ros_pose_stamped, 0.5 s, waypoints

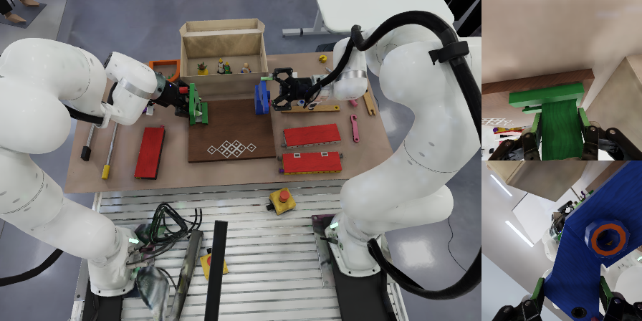R 434 -129 161, -1 100 1, -61 1 -79, 76. L 465 105 54, 4 -68 -73, 100 0 5, 52. Camera -193 -21 939, 43 -2 -90, -7 -100 -1
right_pose: {position: {x: 0.4337, y: -0.1286, z: 0.1605}, orientation: {x: -0.665, y: 0.224, z: 0.231, w: 0.673}}
right_gripper: {position: 0.0755}
left_pose: {position: {x: 0.4647, y: 0.1050, z: 0.0536}, orientation: {x: 0.663, y: 0.652, z: -0.244, w: 0.276}}
left_gripper: {position: 0.0525}

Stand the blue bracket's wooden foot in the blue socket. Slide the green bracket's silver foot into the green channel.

right_pose: {position: {x: 0.4338, y: -0.1286, z: 0.1606}, orientation: {x: -0.666, y: 0.224, z: 0.231, w: 0.673}}
right_gripper: {position: 0.0828}
left_pose: {position: {x: 0.4649, y: 0.1049, z: 0.0536}, orientation: {x: 0.663, y: 0.652, z: -0.244, w: 0.276}}
left_gripper: {position: 0.0682}
